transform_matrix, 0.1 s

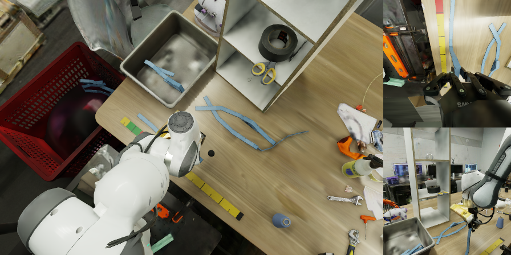R 372 12 202, -2 -13 -99, 100 -4 -1, 19. Camera 224 -94 1320, 19 15 -97, 64 -77 1
matrix: 0.037 0.999 -0.018 0.372 0.991 -0.039 -0.126 0.012 -0.126 -0.014 -0.992 0.202; gripper: 0.019

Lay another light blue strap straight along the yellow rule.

matrix: 0.003 1.000 -0.002 0.370 0.997 -0.003 -0.083 -0.058 -0.083 -0.002 -0.997 0.137; gripper: 0.000
